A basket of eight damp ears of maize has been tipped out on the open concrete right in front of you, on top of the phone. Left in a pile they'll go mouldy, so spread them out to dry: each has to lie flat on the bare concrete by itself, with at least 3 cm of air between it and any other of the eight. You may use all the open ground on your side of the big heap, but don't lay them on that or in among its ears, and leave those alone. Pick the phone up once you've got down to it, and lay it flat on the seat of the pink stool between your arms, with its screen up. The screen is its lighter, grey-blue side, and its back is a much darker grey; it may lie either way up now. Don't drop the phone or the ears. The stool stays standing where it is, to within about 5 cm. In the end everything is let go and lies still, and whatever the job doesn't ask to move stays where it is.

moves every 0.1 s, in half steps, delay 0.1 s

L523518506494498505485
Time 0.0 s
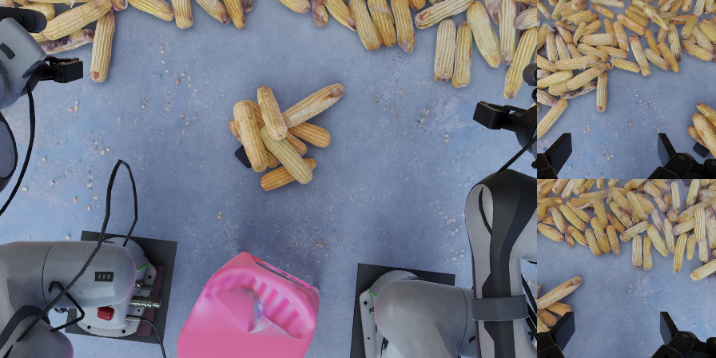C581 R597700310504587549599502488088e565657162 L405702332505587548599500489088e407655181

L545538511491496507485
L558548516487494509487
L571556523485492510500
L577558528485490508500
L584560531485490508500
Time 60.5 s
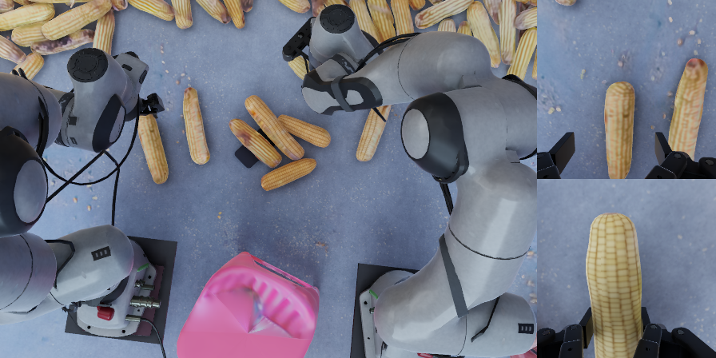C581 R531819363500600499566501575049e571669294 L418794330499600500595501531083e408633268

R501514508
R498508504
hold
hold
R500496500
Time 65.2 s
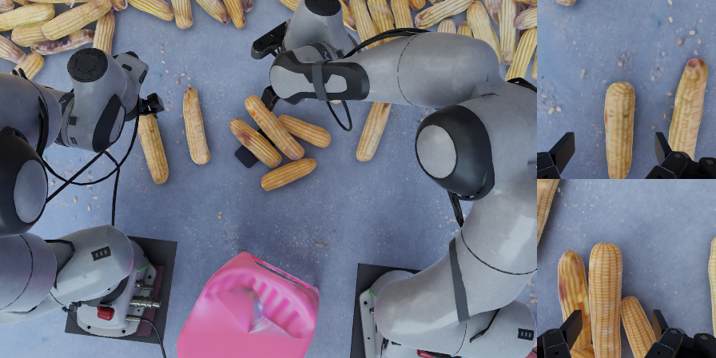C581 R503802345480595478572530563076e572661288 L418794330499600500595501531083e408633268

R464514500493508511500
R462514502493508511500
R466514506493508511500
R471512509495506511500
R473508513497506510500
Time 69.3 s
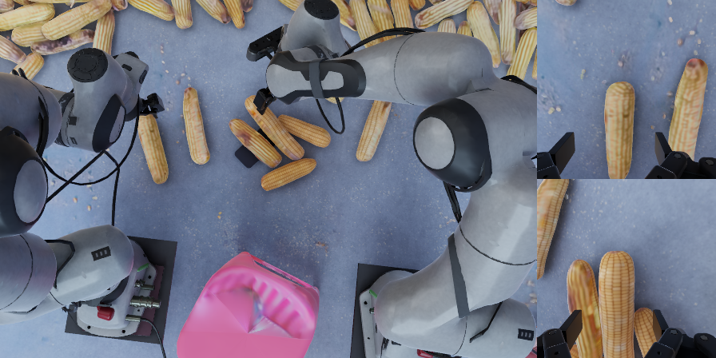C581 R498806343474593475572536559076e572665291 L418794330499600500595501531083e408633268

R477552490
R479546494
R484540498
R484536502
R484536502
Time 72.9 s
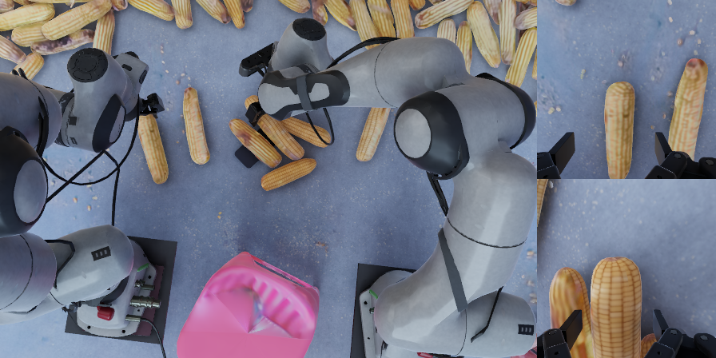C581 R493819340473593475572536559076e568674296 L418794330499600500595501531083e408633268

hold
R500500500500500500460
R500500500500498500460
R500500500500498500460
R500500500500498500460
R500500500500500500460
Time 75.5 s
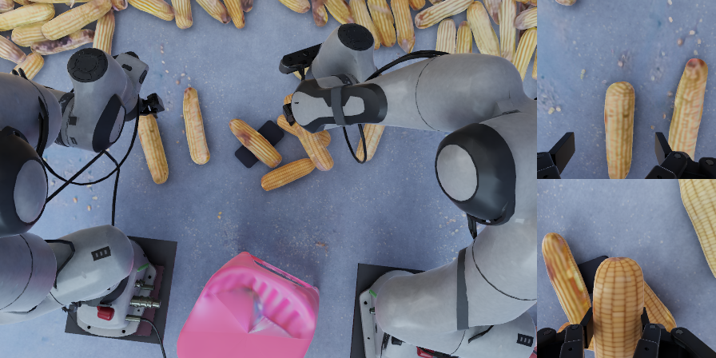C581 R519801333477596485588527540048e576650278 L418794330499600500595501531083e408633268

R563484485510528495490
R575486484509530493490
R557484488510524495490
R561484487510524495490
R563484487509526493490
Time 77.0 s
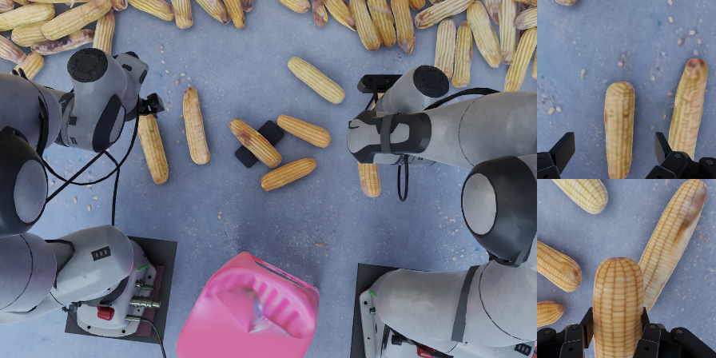C581 R560801321487599495599513502048e580639264 L418794330499600500595501531083e408633268

R562486493507524493490
R566488493507524491490
R577488490507528491490
R560488494507522491490
R562498495507522491490
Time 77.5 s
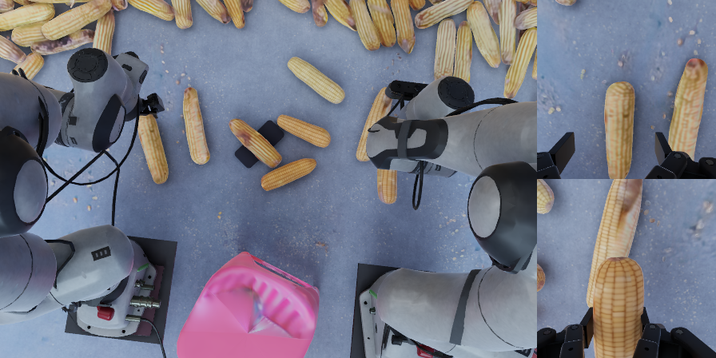C581 R574801317491600497599509488048e582638261 L418794330499600500595501531083e408633268

R564508495507522491490
R574518492507526489490
R552514498505518491490
R536538502505520491490
R523554508505520491490
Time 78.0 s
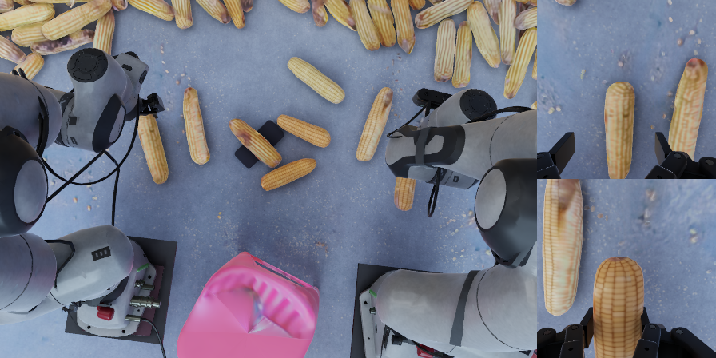C581 R587803313496600498597503475048e583639262 L418794330499600500595501531083e408633268

R517566510505520491490
R513570509503516494490
R508552515504512496490
R505546524504506498490
R503540528504504498490
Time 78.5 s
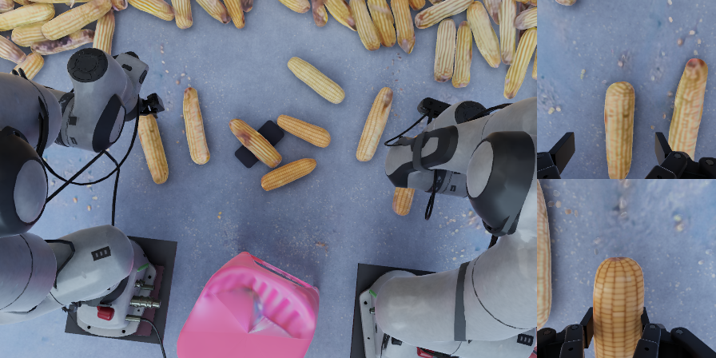C581 R590812310499600498594500466048e584643269 L418794330499600500595501531083e408633268

R501536528
R499536526
R499534526
R499532524
R499530524506500499490
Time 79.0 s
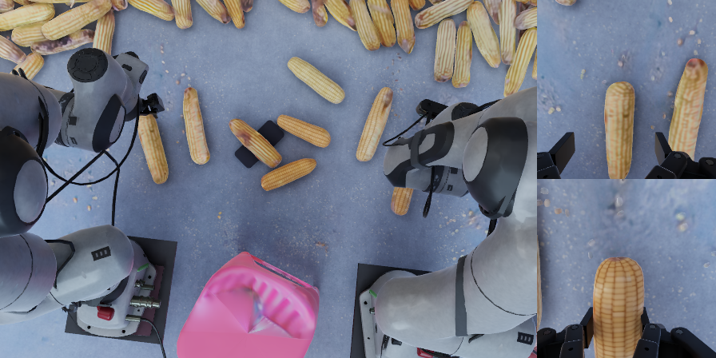C581 R591817311499600497594500465048e584647274 L418794330499600500595501531083e408633268

R499530524506500499490
R498524522
R498520522
R498514522
R498510522
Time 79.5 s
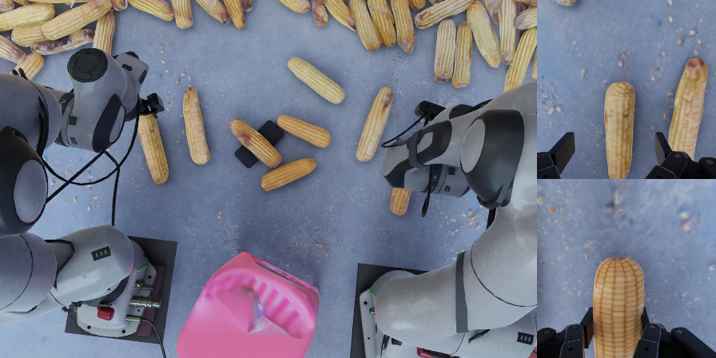C581 R591820311499600497594500465048e585650277 L418794330499600500595501531083e408633268

R498508522
R498508522
R498508518
R497508512
R497504506
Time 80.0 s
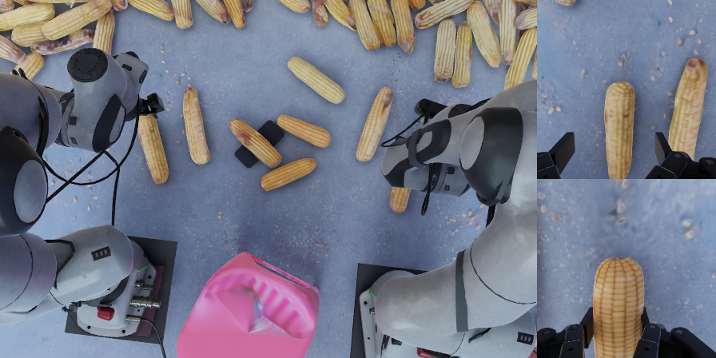C581 R591821313500600500594500466048e585651278 L418794330499600500595501531083e408633268

R496502502
hold
hold
hold
hold
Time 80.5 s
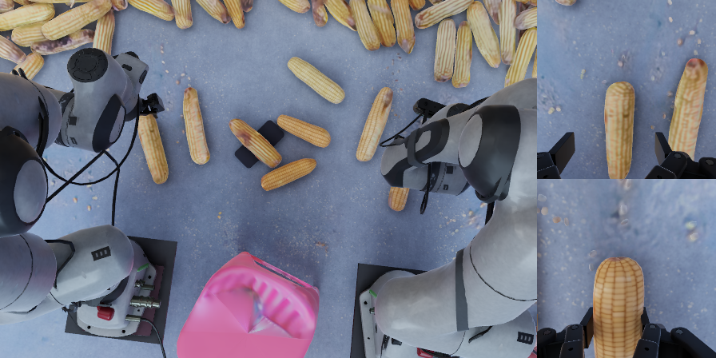C581 R590821314500600500594500465048e585652279 L418794330499600500595501531083e408633268

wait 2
R502496498500500500536 L530502495500496500491
R502494498500500500536 L559504492500490500491
R502494498500500500536 L573506490500486500493
R502478498500500500529 L589506490500482500500
R502464498500500500519 L595508490502480500500
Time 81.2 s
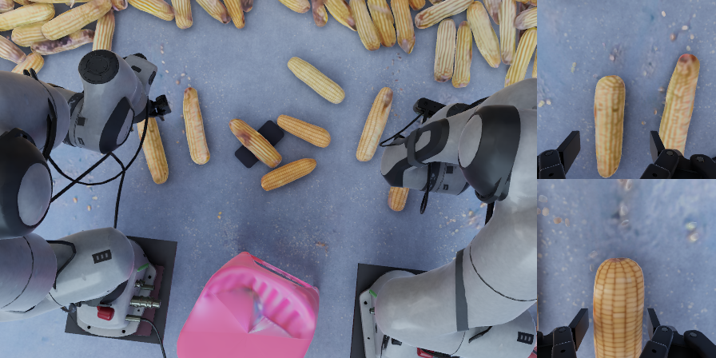C581 R590821314500600500594500466069e585651279 L425794329500600499594500534074e410633269

R499450494500500500510 L598508491502480500500
R499428488 L602510491502480500500
R498412480 L602510491502478500500
R496400478494500501500 L602510491502478500500
R496390478 L600510491502478500500
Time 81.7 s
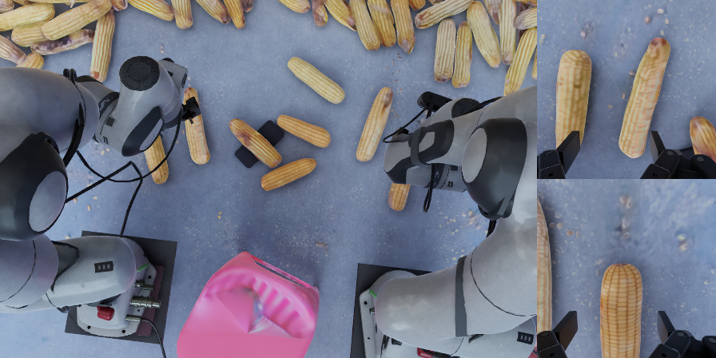C581 R591811317501600502594500466084e583644270 L445796326500600499589500546074e415634272

R495386476 L598512493502478500500
R495386474 L594512494500478500500
R495416474 L594512494500478502500
R495448472 L594512494500478502500
R495476472 L592512492500478504500
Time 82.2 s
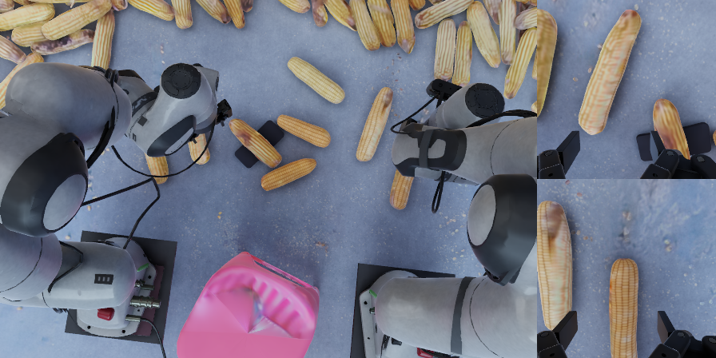C581 R591795317501600502594500466084e580635255 L462797324501600500583499555074e420636275

R495494474494502503500 L592514492500478504500
R496500478494502503500 L588514493500478504500
R496500482494502503500 L580516495500480504500
R497498486 L560514500498484504500
R497496492 L546518501498486504500
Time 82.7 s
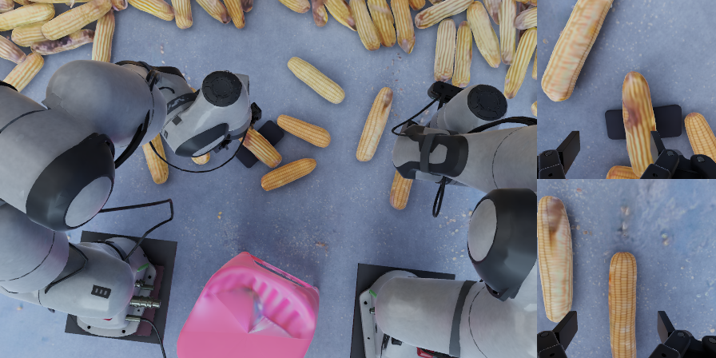C581 R591794314501600500594499465084e579633251 L479799321502600500576499565074e427640279

R500496496 L535522504500488504500
R500496498 L528522503500488504500
L524522501500490504500
L522518502502490504500
L519516504502492504500
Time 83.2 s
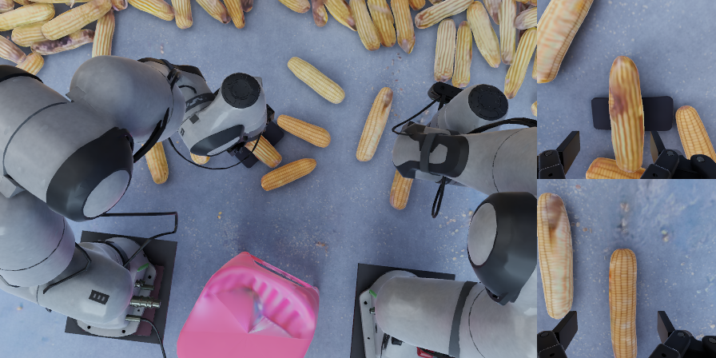C581 R590793314500600500594500465084e579633250 L486802321502600499572500569074e432643283

L517512504502492504500
L517512504502494504500
L517510504502494504500
L513508505502494504500
L506506503
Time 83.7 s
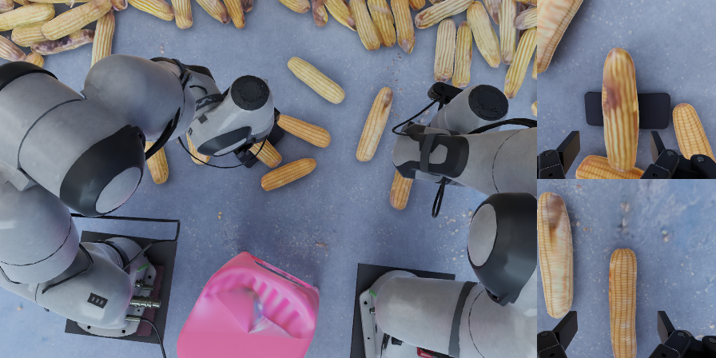C581 R590793313500600500594500465084e579633250 L490805320501600499570500571074e435645284

L502502504
L498500504
L497498506
L497498506
L496498504
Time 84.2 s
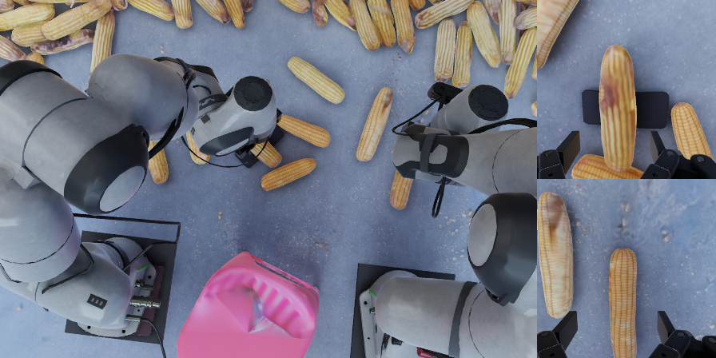C581 R590793313500600500594500465084e579633250 L491805321501600499569500572074e435646285

hold
hold
hold
hold
hold
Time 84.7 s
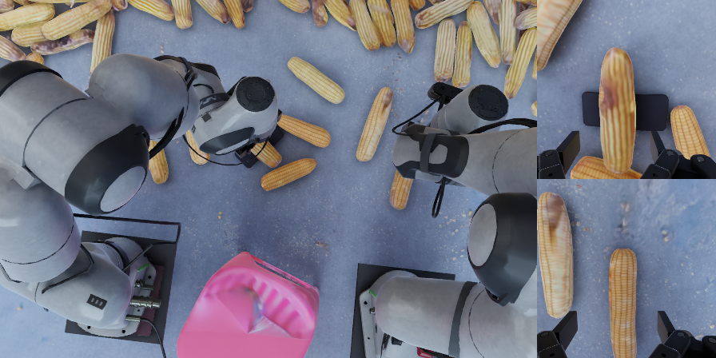C581 R590793313500600500594500465084e579633250 L490805321499600500569501573074e436646285

hold
L500528500
L500550498
L502566498
L510570497
L512558499
L514548500499500494500
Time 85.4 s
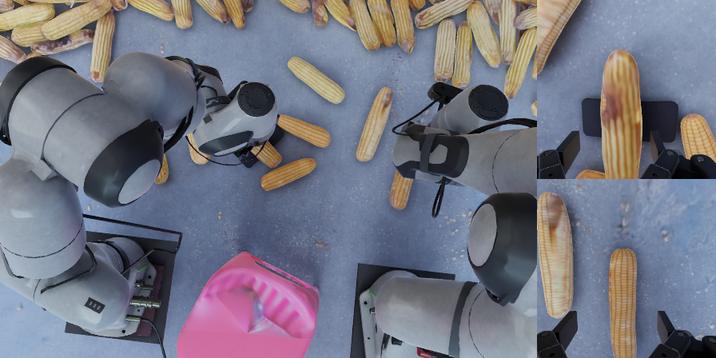C581 R590793313500600500594500465084e579633250 L489813320497600500569502572074e440650288

L512540503501500494500
L513534505501500494500
L512530503501500494500
L512528501
L512526501
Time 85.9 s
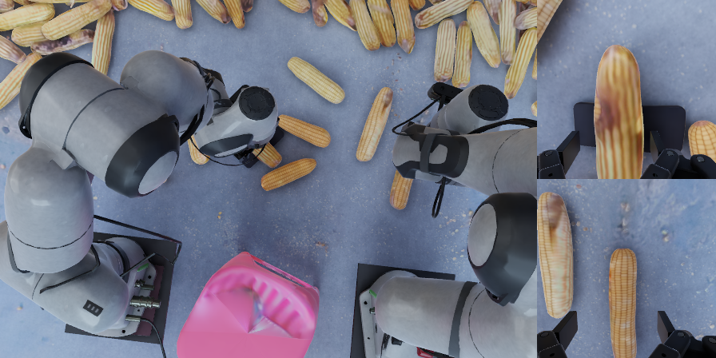C581 R590793313500600500594500465084e579633250 L489819321497600500569502572074e444655291

L510526501
L510522501
L510518501
L510512501
L510508501
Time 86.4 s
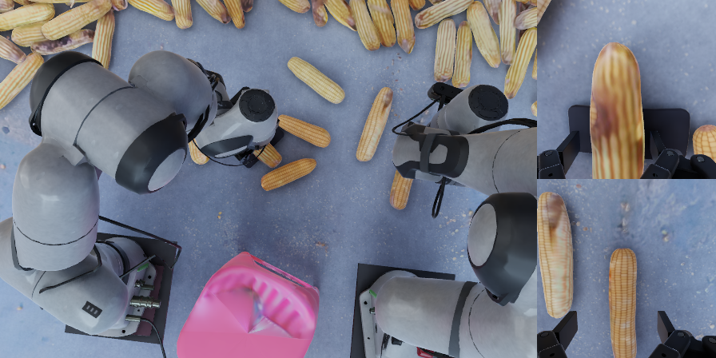C581 R590793313500600500594500465084e579633250 L489822321497600500569502572074e445657292

L510506501
L510504499
L508504499
L504504498
hold
